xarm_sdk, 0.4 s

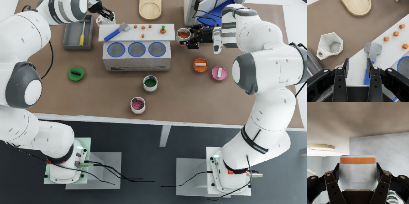R 590 -145 86, 20 89 -41, -98 22 1, 71. L 592 224 207, 28 -31 -91, -54 -83 12, 40. Camera -187 -27 1094, 37 1 -93, 6 -100 1
right.set_servo_cartesian([590.2, -145.1, 86.1, 178.3, 65.5, -104.3])
right.set_gripper_position(684)
left.set_servo_cartesian([592.1, 224.1, 206.7, 172.6, -24.0, -30.0])
left.set_gripper_position(388)

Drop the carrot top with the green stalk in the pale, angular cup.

right.set_servo_cartesian([590.2, -144.9, 86.1, 178.3, 65.6, -104.3])
right.set_gripper_position(293)
left.set_servo_cartesian([586.9, 80.9, 242.3, 170.0, -36.7, -55.8])
left.set_gripper_position(384)
